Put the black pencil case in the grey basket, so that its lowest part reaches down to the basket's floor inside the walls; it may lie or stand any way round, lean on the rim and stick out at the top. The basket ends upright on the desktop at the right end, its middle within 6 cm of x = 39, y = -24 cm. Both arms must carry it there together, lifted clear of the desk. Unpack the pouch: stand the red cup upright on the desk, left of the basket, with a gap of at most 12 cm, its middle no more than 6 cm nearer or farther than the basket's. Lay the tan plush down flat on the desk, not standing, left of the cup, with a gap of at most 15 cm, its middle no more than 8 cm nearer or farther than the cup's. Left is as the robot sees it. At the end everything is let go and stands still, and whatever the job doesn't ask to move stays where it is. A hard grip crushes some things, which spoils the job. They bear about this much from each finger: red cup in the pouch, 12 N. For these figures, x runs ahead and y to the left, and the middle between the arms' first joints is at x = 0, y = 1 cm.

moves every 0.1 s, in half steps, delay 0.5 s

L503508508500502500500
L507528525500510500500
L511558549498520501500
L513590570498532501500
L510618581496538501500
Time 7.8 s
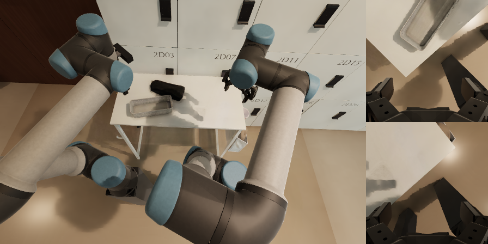C562 R562657366502600499572498431085 L436656374499600502571502430085

L505638583496544501500
L498650575496544501500
L491652563496544499500
L485646548497542499500
L482628532496536499500
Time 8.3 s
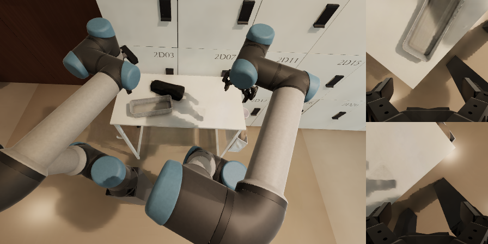C562 R562657366502600499572498431085 L439667384499600502560502420085

L483604519498530501500
L488568507496518501500
L493534498498508501500
L496512495
L498506494
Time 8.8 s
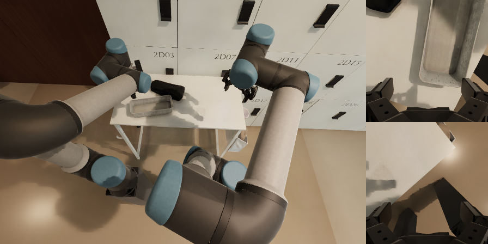C562 R562657366502600499572498431085 L438698400500600501530501405085

L498504494
L498504494
L499504496
L499502496
hold
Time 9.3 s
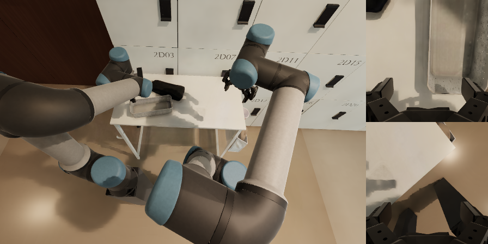C562 R562657366502600499572498431085 L436709402500600500520500402085

R495504510500496500500
R480518539500484500500
R454542578500466500500
R419568612501450502500
R379592631501438502500
R339616631501430502500
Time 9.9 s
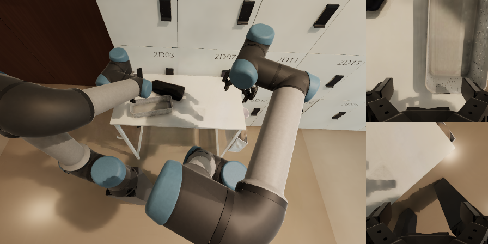C562 R562657366502600499572498431085 L436709402500600500520500402085

R304636616500426500500
R284648585498426501500
R281650552498430501500
R299640520499440503500
R338614499501454502500
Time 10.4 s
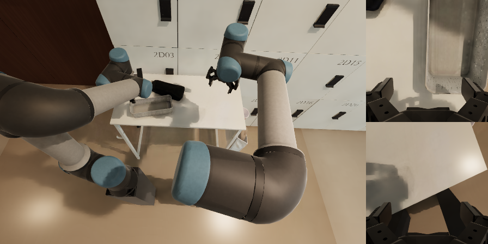C562 R545671387501600500591499458085 L436709402500600500520500402085

R395574493500470500500
R454532495500486500500
R487508498
hold
hold
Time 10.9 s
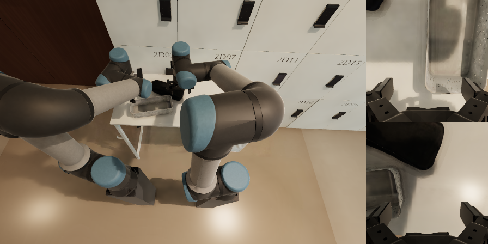C562 R499703401500600500599500510085 L436709401500600500520500402085

hold
hold
R499510498500500500488 L498510501500502500488
R498518494500502500488 L496518501500502500488
R497526492500504500476 L496526499500504500476
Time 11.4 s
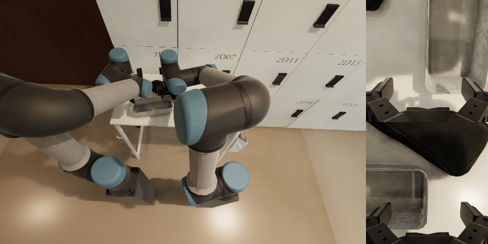C562 R490709401500600500598500520085 L436709401500600500520500402085

R497528492500504500487 L496528499500504500487
R498530494500502500480 L498530501500504500480
R498530494497502499490 L498530501500502500492
R498530494497500499487 L500530500500500500487
R498530494500500500494 L500530500500500500495
R499520496500500500495 L500520500500500500495
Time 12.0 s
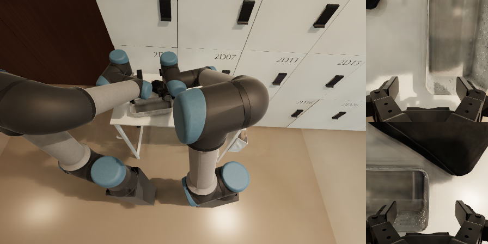C562 R489712400500600500598500518067 L435712401500600500518500402067

R499518498500500500495 L500520500498500501495
R499518498498500501495 L500520500498500501495
R501518497500500500495 L501520502
R501508497500500500477 L501508502500500500493
R502502499499500498478 L501502502500500500493
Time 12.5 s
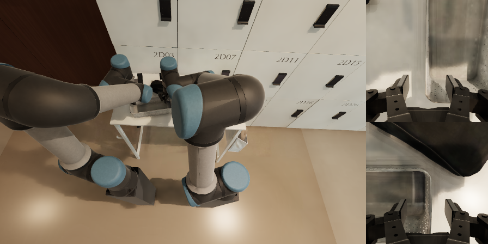C562 R489718399500600500598500518047 L435718401500600500518500402047

R500498500500500500460 L500498500500500500460
R500498500500500500473 L501498502500500500464
R499496498500500500480 L501496502500500500466
R501494497500500500494 L501496502500502500482
R502492499500500500495 L501492502
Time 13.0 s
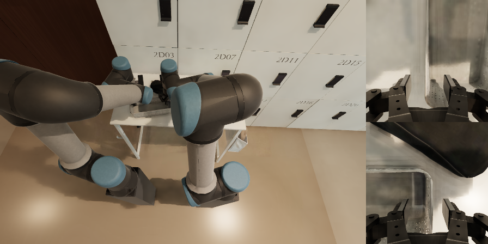C562 R489721399500600500598500517034 L435721401500600500518500402039

R502492499500500500495 L501490504
R502486499 L500484506
R502480499 L500478506
R502476499 L500472506
R502474499 L502472506
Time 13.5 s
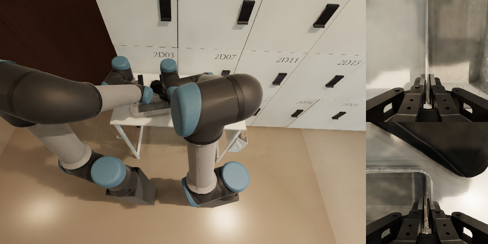C562 R489720399500600500598500518005 L435720401500600499517499402004

R502474499 L502472506
R502474499 L500472506
R502484499 L501480508
R503492501 L501488508
L503496508
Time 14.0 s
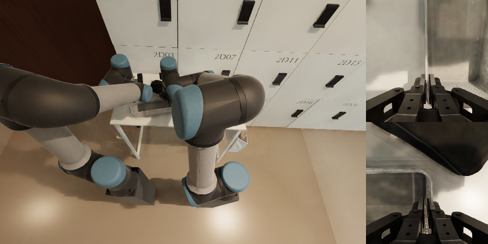C562 R489717399500600500598500518004 L435717401500600499517499401004

L502496506
L502496506
L502496506
L501498504
hold
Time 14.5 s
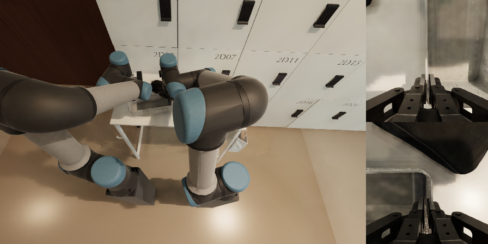C562 R489713399500600500598500518004 L435714401500600499517499401004

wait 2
R508490497 L507490502
R513480495499502498496 L513480502
R519474495 L519472500
R516480496 L515476499
R516480496 L515478501502502499497
R517480494498502501496 L515478501
R521478494 L522476501
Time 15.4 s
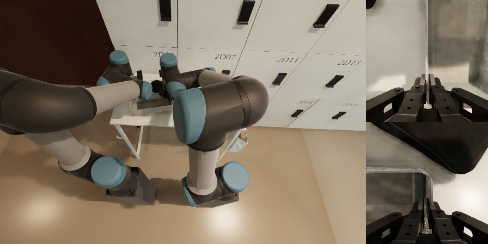C562 R490712399500600500598500517004 L436712401500600499517500401004

R521480494 L521478499500502500497
R524484496500502500496 L523480500
R525486493 L525482499
R528490494 L527486499
R528492494500502500496 L527488499500502500497
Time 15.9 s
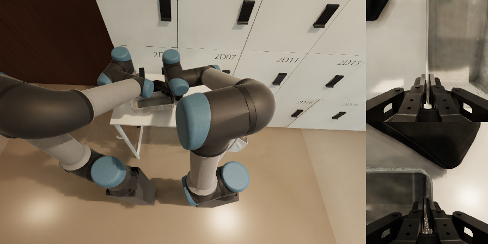C562 R493707398500600500599500516004 L440707401500600500516500401004

R530496494 L529492498
R531496493 L532494499
R533498492 L533498499500502500497
R530500494500502500496 L529498498
R529502492 L529500498
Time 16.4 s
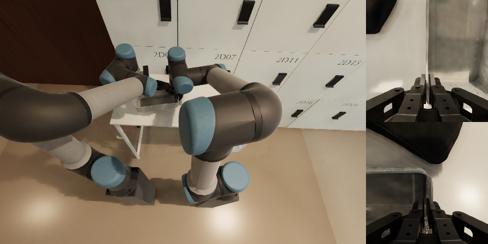C562 R499703398500600500599500515004 L445704401500600500515500401004

R530502494 L529500498
R533500492500502500496 L533500499498502501497
R531500493 L533500499
R531500493 L533500499
R532502495 L533502497500502500497
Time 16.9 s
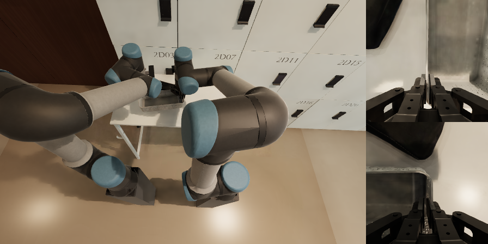C562 R506703396500600500599500513004 L452703401500600500513500401004

R532502495500502500496 L533502497
R523502494 L523502498
R523502494 L523502498
R526502495 L527502499500502500497
R534502494500502500496 L533502499
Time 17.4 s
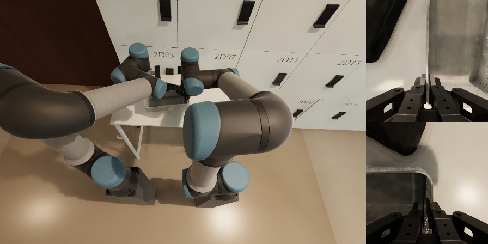C562 R513702395500600500599500512004 L459702401500600500512500401004

R531500493 L533502499
R531500493 L533502499498502501497
R531500493500502500496 L533502499
R531502493 L533502499
R524502496 L525502497
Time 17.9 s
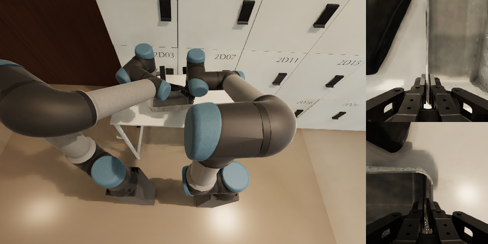C562 R519703394500600500599500510004 L466702400500600500510500401004

R524502496 L523502498500502500497
R526502495501502502496 L526502497
R531502493 L533504497
R531502493 L533504499498502501497
R532502495 L532504499
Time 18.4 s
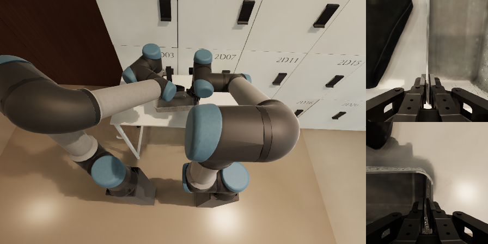C562 R527703393501600500600500509004 L473702400500600500509500400004

R526502495500502500496 L525502499
R526502495 L525504497
R526504495 L527506499500502500497
R532506495 L533508497
R528506494500502500496 L527508499
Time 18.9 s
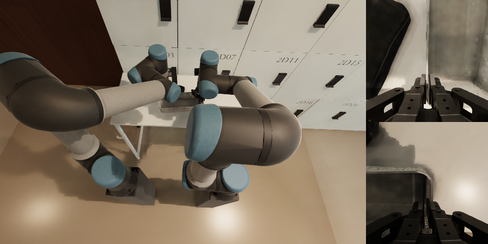C562 R533703392500600500600500507004 L480703400500600500508500400004

R528508494 L527508499
R528508494 L529510498499502503497
R530510495 L531512497
R530510495500502500496 L531512497
R530510495 L532514499500502500497
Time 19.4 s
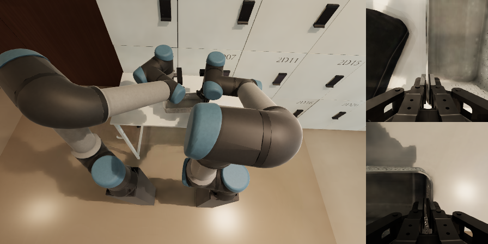C562 R539703391500600500600500506004 L486703400500600500506500400004

R524510496 L525512499
R524510496500502500496 L525512499
R526510495 L525510497
R530512494 L531512497500502500497
R530512494 L531514497
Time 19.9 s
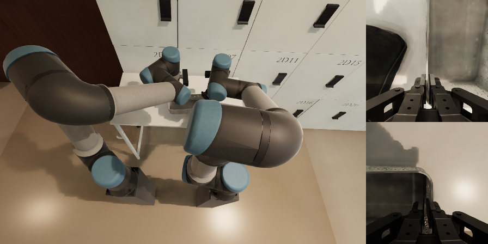C562 R546705390500600500600500505004 L493705399500600500505500400004

R530512495500502500496 L532514499
R530512495 L532514499498502501497
R530514495 L532514499
R521512494 L523510498
R521512494500502500496 L523510498
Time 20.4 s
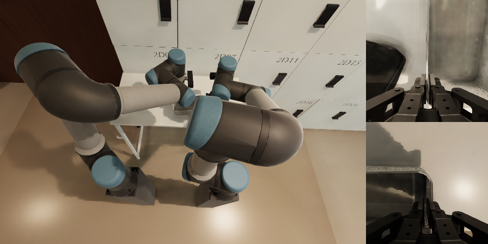C562 R552707389500600500600500503004 L499707399500600500504500400004

R524512496 L525512497500502500497
R532514495 L531514497
R530514495500502500496 L531514497
R530512494 L531514497500502500497
R530514494 L530514500
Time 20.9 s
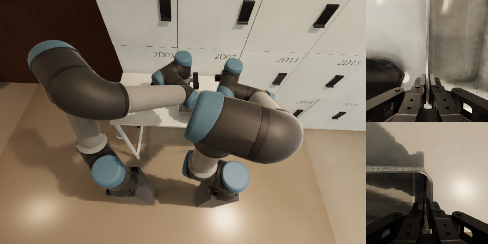C562 R559709388500600500600500502004 L506709399500600500502500400004

R530514494 L531514497
R522512496 L523510498
R522510496500502500496 L523510498499502503497
R524512496 L525512499
R530514494 L532514499
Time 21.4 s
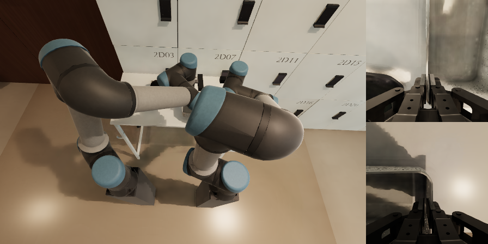C562 R565712387500600500600500500004 L512712398500600500501500400004

R530514494500502500496 L531514497500502500497
R530512494 L531514497
R530514494 L531514497
R530514495 L531514497498502501497
R522512496500502500496 L523512498
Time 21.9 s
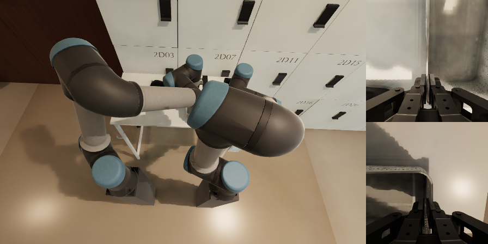C562 R571714386500600500600500499004 L519714398500600500499500400004

R519510495 L521512499
R521512494 L521512499
R522514496 L521514499
R516516496 L516514498
R509516497 L508516499
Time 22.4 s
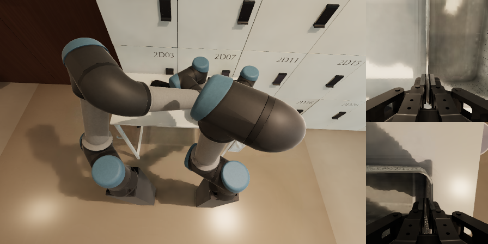C562 R578716385500600500600500498004 L526716398500600500498500400004

R506516498 L506516498
R502510499500500500520 L502510499500502500520
R502504499500500500519 L499506498500502500520
R500498500500500500528 L499502498500502500529
R500494500500500500517 L497500497499500503517
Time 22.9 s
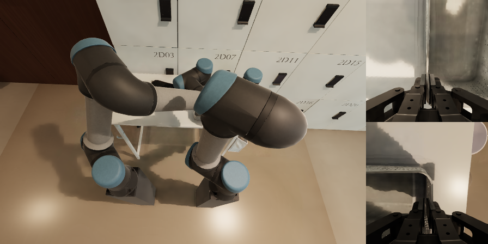C562 R582719384500600500600500497004 L530719398500600500498500400004

R498484501500500500512 L497490497499500503513
R501478502 L497480497498500501505
R501472504502500499508 L495472498500500500507
R501470504502500499505 L492472496
R502468506504496501510 L490472497500500500509
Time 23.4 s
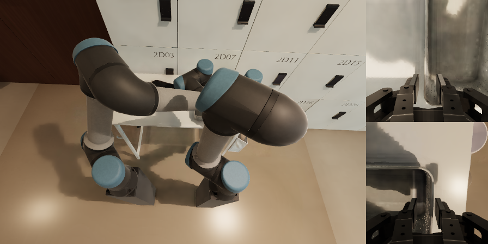C562 R583720384500600500600500497027 L531719398500600500497500400028

R504468505509492501506 L489472498498500501506
R507470508516482503513 L487472498498500501517
R509470507521474505509 L485472499498500501511
R512472509524468506516 L483474500500500500521
R511472507524470506509 L481474500500500500511
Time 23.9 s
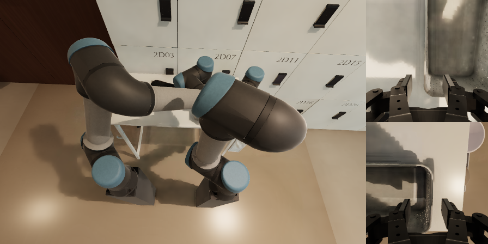C562 R583715384500600499600500497040 L530715398500600501497501400040

R511472507523470504516 L480474499500498500520
R509472507523470504509 L478476497498498501512
R509472507525470504516 L478478497498500501517
R509472507525470506509 L478480497498500501509
R508480504518478504515 L485488499498500501508
